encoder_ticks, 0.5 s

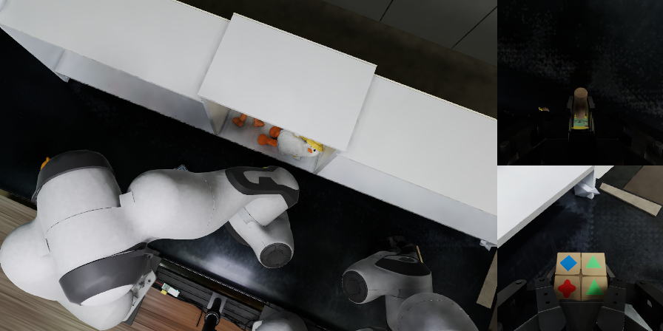R joints -33 5 3 -158 -146 150 121, 350 -478 86, 42 -56 -72, -80 -60 0, 48. L joints -14 17 -32 -144 78 142 -6, 352 -44 68, 45 21 -87, -45 89 -1, 14. Camera 221 -42 1197, 16 7 -98, 40 -92 0
1674,2110,2081,254,389,3760,3426,48,1894,2240,1682,412,2934,3669,1981,14

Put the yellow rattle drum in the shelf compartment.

1674,2110,2081,254,389,3760,3426,8,1897,2197,1674,383,2901,3671,2010,0
